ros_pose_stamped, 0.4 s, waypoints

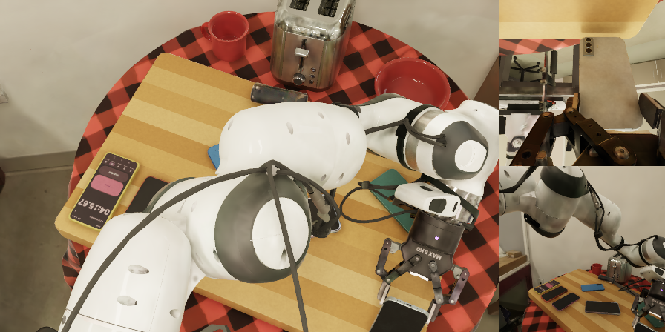R 456 -246 162, -82 -4 -57, 4 -100 1, 71. Camera 98 -146 1146, 43 21 -88, 44 -90 0
pose: {position: {x: 0.4565, y: -0.2464, z: 0.1619}, orientation: {x: 0.886, y: 0.018, z: -0.463, w: 0.013}}
gripper: {position: 0.0715}

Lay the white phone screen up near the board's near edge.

pose: {position: {x: 0.4581, y: -0.2449, z: 0.1640}, orientation: {x: 0.886, y: 0.020, z: -0.463, w: 0.011}}
gripper: {position: 0.0318}
